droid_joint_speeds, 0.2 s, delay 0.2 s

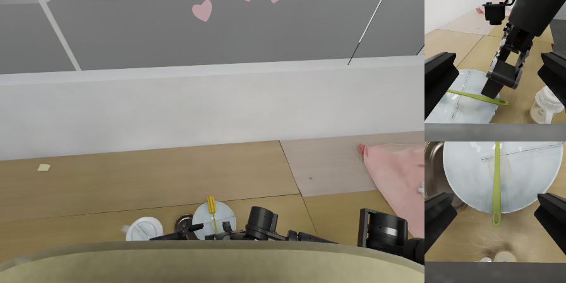R joints -66 90 18 -76 8 65 62, 375 -35 137, 34 21 -92, 20 -97 -15, 76. L joints -72 -77 139 -78 52 -19 -38, 346 18 221, 36 -88 -32, -93 -37 -1, 77. Torso joints 409. Base. Camera 117 -1 1008, 66 0 -75, 0 -100 0

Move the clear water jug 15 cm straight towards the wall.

[0.00, 0.00, 0.00, 0.00, 0.00, 0.00, 0.00, 0.01, 0.12, 0.01, -0.96, -0.42, 0.88, -0.92, -0.81, 0.00, 0.000, 0.000, 0.000, 0.00]
